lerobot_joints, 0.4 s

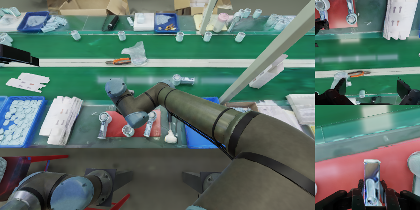R joints 130 -68 104 -127 -90 -130, 358 163 67, 0 0 -100, -17 -99 0, 32. L joints 86 -121 103 -101 -89 -1, 379 417 475, 49 -1 -87, 4 100 1, 88. Camera 108 4 760, 43 1 -90, 3 -100 0
{"right_j1.pos": 129.5, "right_j2.pos": -68.0, "right_j3.pos": 104.3, "right_j4.pos": -126.8, "right_j5.pos": -89.9, "right_j6.pos": -130.3, "right_grip.pos": 36, "left_j1.pos": 86.3, "left_j2.pos": -121.2, "left_j3.pos": 102.7, "left_j4.pos": -101.1, "left_j5.pos": -89.4, "left_j6.pos": -0.6, "left_grip.pos": 100}

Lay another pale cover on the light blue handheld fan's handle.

{"right_j1.pos": 126.8, "right_j2.pos": -75.1, "right_j3.pos": 106.2, "right_j4.pos": -121.6, "right_j5.pos": -89.9, "right_j6.pos": -123.6, "right_grip.pos": 48, "left_j1.pos": 86.3, "left_j2.pos": -121.2, "left_j3.pos": 102.7, "left_j4.pos": -101.1, "left_j5.pos": -89.4, "left_j6.pos": -0.6, "left_grip.pos": 100}
